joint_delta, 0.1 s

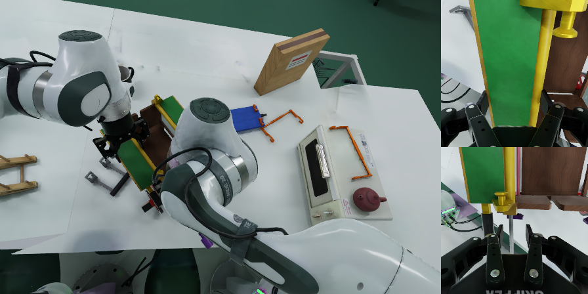R joints 22 -8 22 -120 18 112 1, 321 24 226, -14 18 -97, 59 -77 -23, 39. L joints -25 -4 -1 -115 -13 100 -57, 423 152 223, -25 -13 -96, 62 -79 -5, 72. Camera 150 11 868, 43 -18 -89, -2 -98 19

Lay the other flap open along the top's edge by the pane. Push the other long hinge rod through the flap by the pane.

R503508500502501503493501 L500501500502501502498460
